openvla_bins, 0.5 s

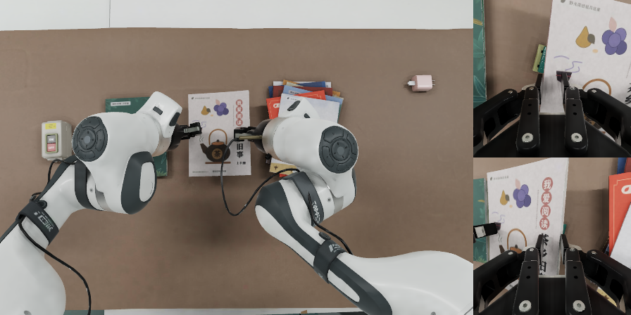R 27 -66 765, -37 -17 91, 93 -6 37, 26. L -119 -64 791, 32 -10 94, 93 -18 -33, 26. Camera 861, 0 -11 -99

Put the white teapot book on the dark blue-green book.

70 131 127 131 128 131 76 70 128 129 128 128 130 76
